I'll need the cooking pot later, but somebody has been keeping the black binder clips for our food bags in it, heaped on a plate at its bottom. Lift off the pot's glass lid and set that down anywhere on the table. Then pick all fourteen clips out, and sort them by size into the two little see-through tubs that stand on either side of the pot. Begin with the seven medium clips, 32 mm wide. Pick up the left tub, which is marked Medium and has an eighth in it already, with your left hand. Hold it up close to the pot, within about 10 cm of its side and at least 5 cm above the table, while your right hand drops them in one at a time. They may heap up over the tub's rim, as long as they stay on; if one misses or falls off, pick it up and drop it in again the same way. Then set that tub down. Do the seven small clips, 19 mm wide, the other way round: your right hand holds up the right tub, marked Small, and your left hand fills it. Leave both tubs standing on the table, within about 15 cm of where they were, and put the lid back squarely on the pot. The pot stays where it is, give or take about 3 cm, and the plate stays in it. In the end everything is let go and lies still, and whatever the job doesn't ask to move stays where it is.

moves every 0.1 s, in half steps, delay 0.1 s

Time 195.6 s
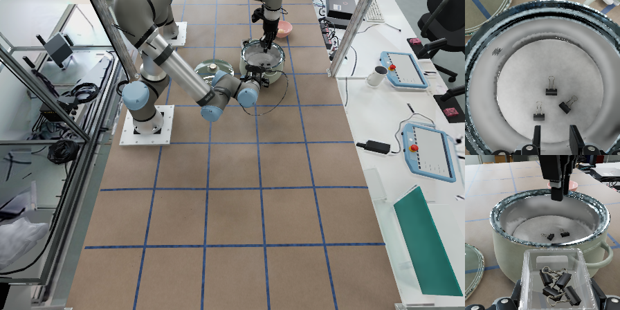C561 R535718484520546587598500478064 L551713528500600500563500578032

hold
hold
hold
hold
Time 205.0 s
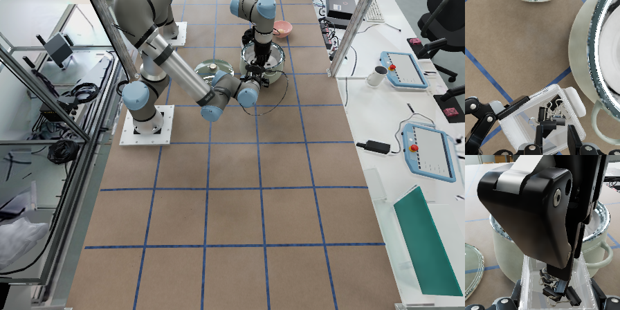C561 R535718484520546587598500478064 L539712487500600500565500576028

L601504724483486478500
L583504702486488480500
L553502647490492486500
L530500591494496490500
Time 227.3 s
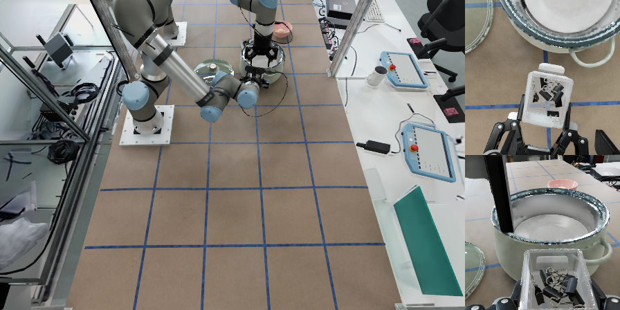C561 R534718482520546587598500478064 L536698478500600500600500495078

R491500456
R491506456
R491510458
R493518464500504500490
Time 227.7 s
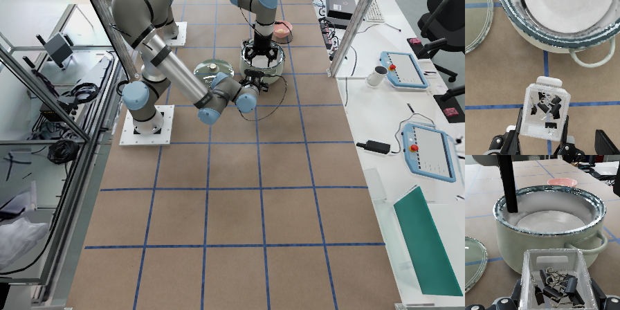C561 R533719477520546587598500478064 L536699478500600500600500495078

R493526468
R495534474500506500490
R496540480500506500490
R496544482500506500490
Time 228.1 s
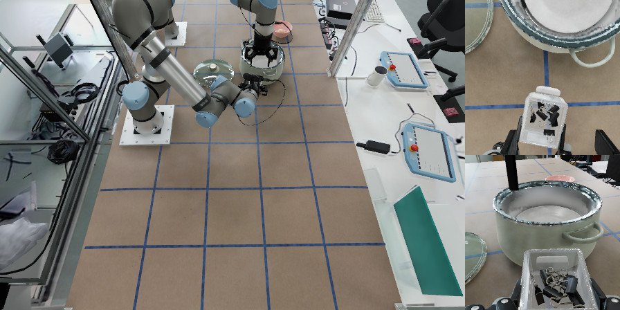C561 R533721473521546586597500476064 L536699478500600500600500495078

R496544484500506500490
R496544484500506500490
R496544486500506500490
R496544486500506500490
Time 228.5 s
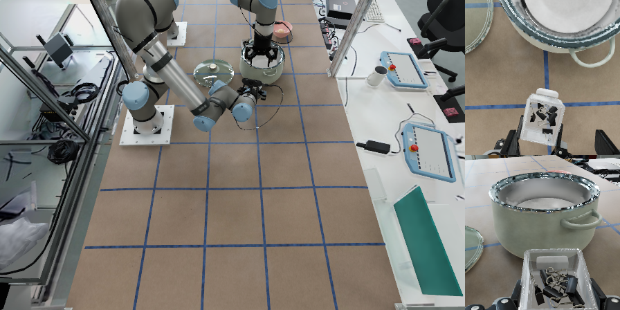C561 R532726471523546586597500474064 L536699478500600500600500495078

R498544486500508500490
R498544486500508500490
R498544486502508500490
R496544486502506500490
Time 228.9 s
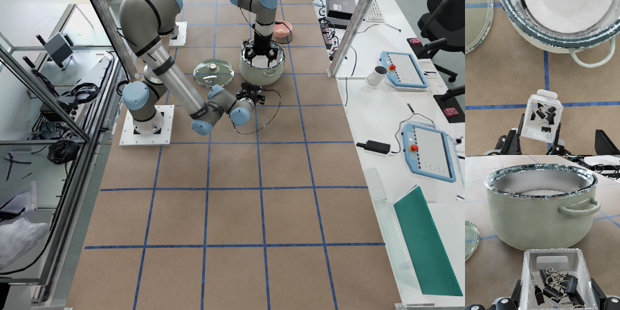C561 R532731470526546585596500471064 L536699478499600500600501495078

R496544486502506500490
R496546486500506500490
R496546488
R498546490500506500490
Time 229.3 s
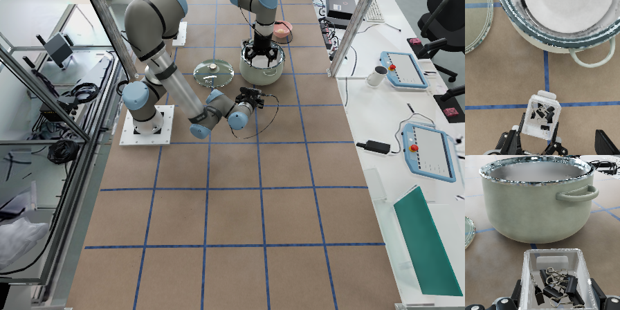C561 R531737468528545585595500469064 L536699478499600500600501495078

R498546490
R498546492
R498546494
R500542496
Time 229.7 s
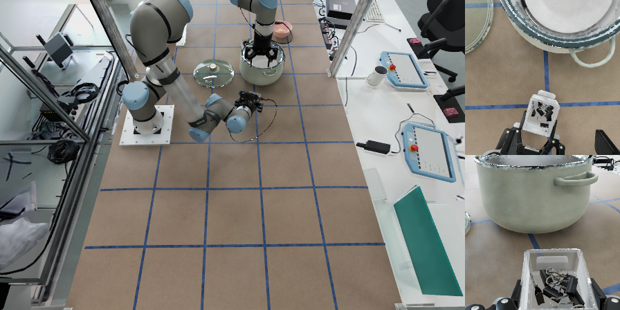C561 R531742467529546584594499467064 L536699478499600500600501495078

R500538498
R500532500
R500528500
R500522500
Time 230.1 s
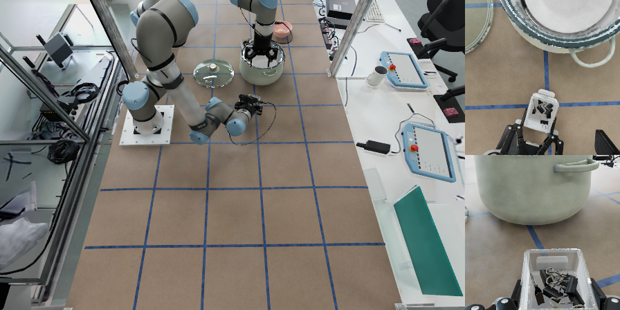C561 R531747467530546584594499467064 L536699478499600500600501495078

R500516500
R498510500
R498506500
R498504500500500502524
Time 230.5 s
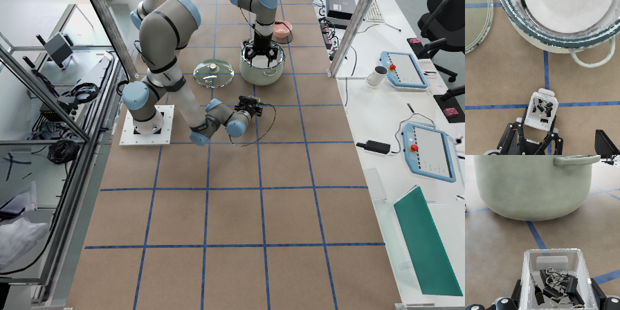C561 R531749467530545584594499467064 L536699478500600500600501495078

R500502500500500502524
R500500500500500500524
R500500500500500500524
R500500500500500500523
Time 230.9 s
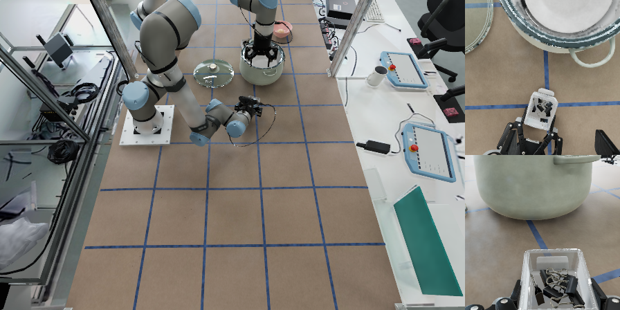C561 R531749467530545584594500467073 L536698478500600500600500495078

R500500500500500500507
hold
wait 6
R496466484
R489432470
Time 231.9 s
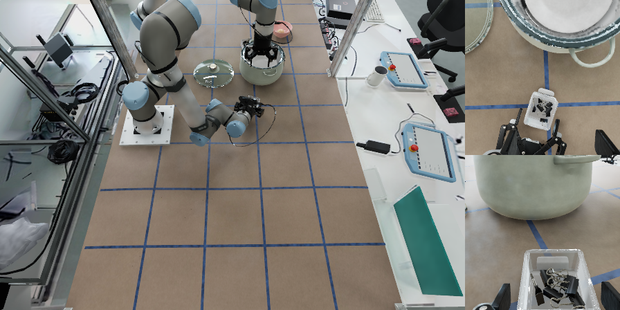C561 R531749467530545584594500467088 L536698478500600500600500495078

R487388462
R487354460
R487330464
R491362474
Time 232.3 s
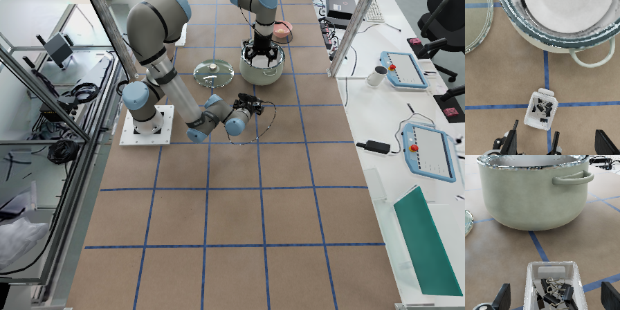C561 R530738463529545584594500467088 L536698478500600500600500495078

R491356476
R494396484
R496426490
R498456494
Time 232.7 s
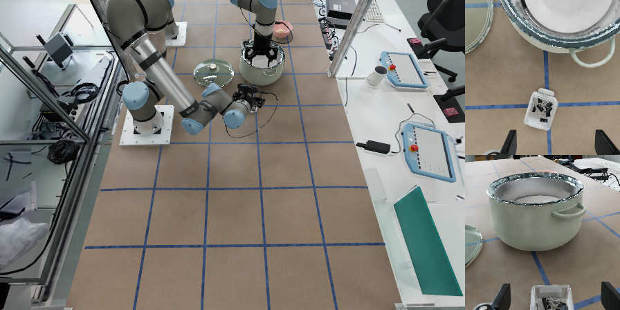C561 R529722460529545584594500467088 L536698478500600500600500495078

R498476498
R500488498
R500494498
hold
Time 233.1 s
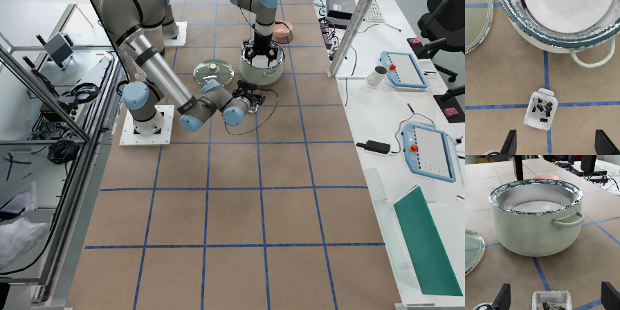C561 R528718459529545584594500467088 L536698478500600500600500495078

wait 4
L498500502
L494504508500502500500
L486510516500504500500
L475518529500508500500
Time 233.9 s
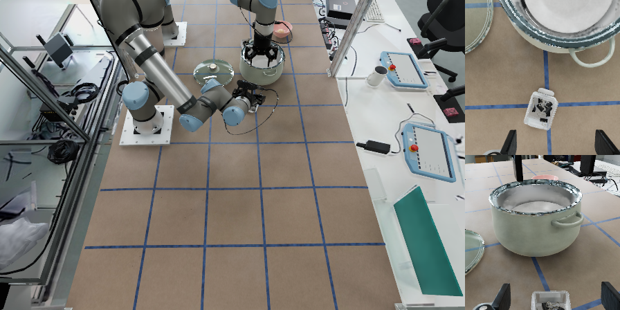C561 R529717459530546584594500467088 L536698479500600500600500495078

L463526541500510500500
L449534553500514500500
L436542566500516500500
L420550578500518500500
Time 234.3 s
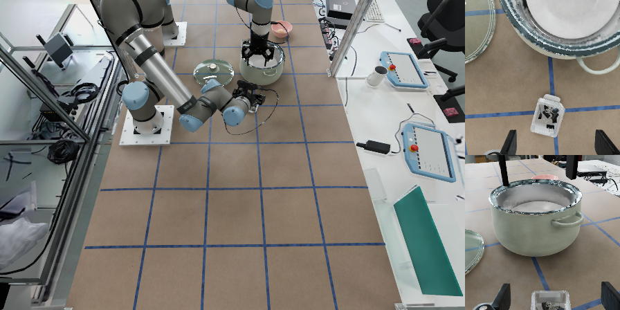C561 R529717459530546584594500467088 L532701483500600500600500491078

L406558590500520500500
L390566601500522500500
L376574609500522500500
L365580617500522500500
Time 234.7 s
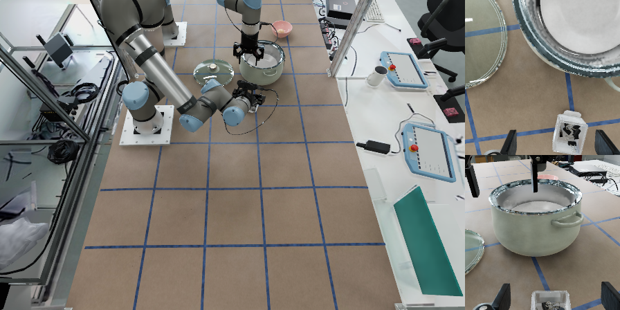C561 R529718459530546584594500467088 L522707493500600500599500483078

L355584623500522500500
L347588626500522500500
L345588626500522500500
L345586624500522500500
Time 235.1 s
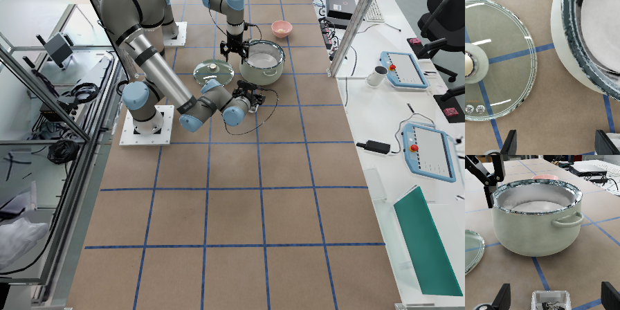C561 R529718459530545584594500467088 L505717507500600500596500474078

L351582615500520500500
L362576607500518500500
L378568593500516500500
L400556576500512502500
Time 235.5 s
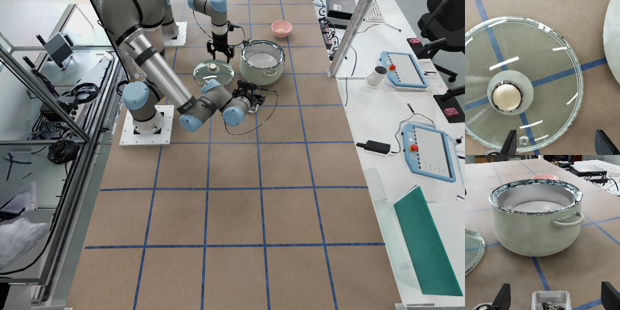C561 R529718459530545584594500467088 L487726521500600500594500466078

L425542556500508502500
L451528535
L470516521
L484510510
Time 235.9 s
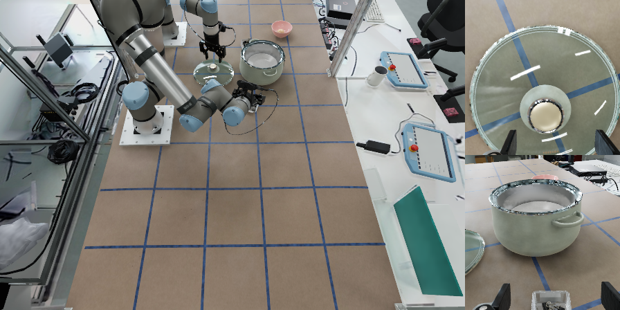C561 R529718459530545584594500467088 L478732528500600500592500462078

L492506506
L496504504
hold
hold
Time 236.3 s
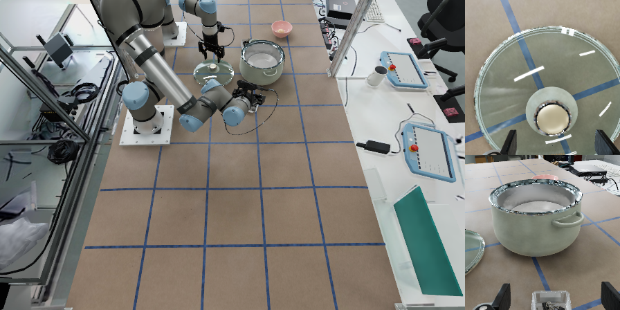C561 R529718459530545584594500467088 L476732529500600500592500461078

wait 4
L502522498
L502562500
L500582502
L500574502
L498554502
